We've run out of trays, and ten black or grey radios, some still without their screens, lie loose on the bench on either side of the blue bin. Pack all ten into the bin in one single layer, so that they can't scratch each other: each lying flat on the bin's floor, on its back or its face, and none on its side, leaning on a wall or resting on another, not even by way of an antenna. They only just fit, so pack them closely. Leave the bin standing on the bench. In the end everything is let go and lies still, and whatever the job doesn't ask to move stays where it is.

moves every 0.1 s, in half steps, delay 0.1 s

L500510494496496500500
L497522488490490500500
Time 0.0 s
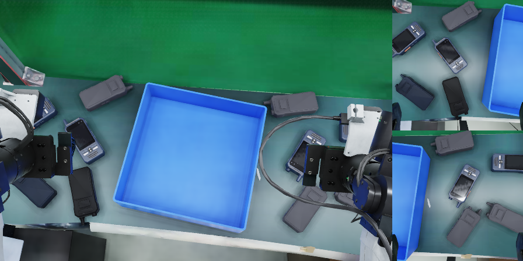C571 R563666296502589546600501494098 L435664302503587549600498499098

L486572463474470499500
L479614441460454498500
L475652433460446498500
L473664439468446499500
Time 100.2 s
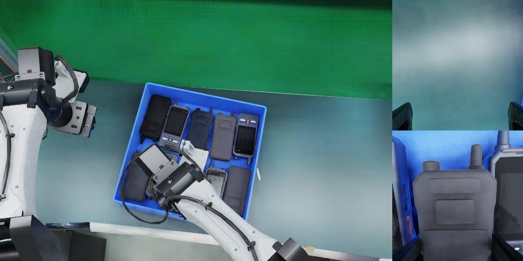C571 R497727292506598517598498478054 L434707328504598521598500480079

R485468521506496504490
R483468523508498504490
R483468523508498506490
R485468523508498506490
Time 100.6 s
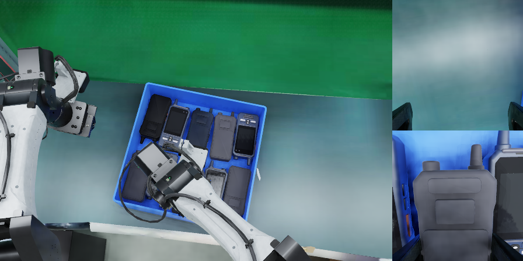C571 R497727292507598516598496479054 L434707328504598521598500480079

R485468523508498506490
R485468523508498506490
R483468523508498506490
R483468523510500506490
R483468523510500506490
R485468523510498506490
R485468523510498506490
R485468523510498506490
R485468521510500506490
R500500500500500500490
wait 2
R500496502
R500496502
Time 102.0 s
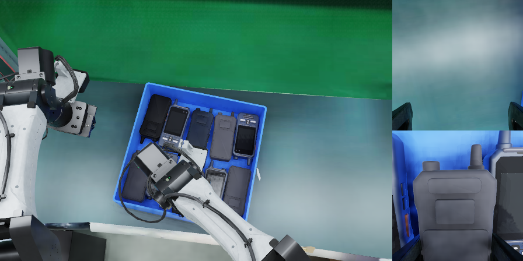C571 R497728292507598516598496480054 L434707328504598521598500480079

hold
R500498500
R500500500
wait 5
R500498506
R501498514502502502490
R499496524506504504490
R493496532508504506490
R495494530508502506490
R493490526508502506490
R489492517508498504490
R482496511508496504490
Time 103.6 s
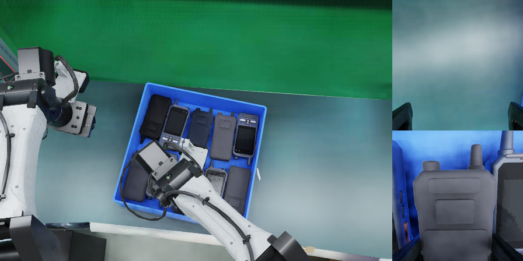C571 R497729293507598517598497479054 L434707328504598521598500480079

R484502511506496504490
R487506513506498504490
R487502513506498504490
R488504511506498504490
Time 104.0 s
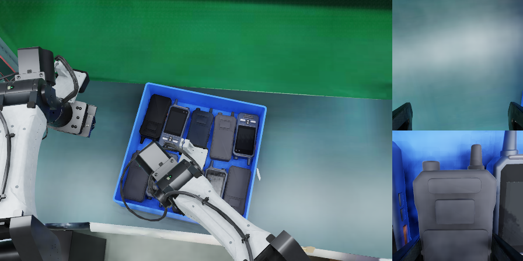C571 R497729293507598517598497479054 L434707328504598521598500480079

R488504511504498504490
R488502511504498504490
R488502511
R488502511
R488502511
R488502511
R488504511
R488502511
R488502511
R488502511
R488502511
R488502511504498504490
R488502511504498504490
R487502513
R485500513
R481498515
R477496515504498504490
R477498517504498504490
R477500517504498504490
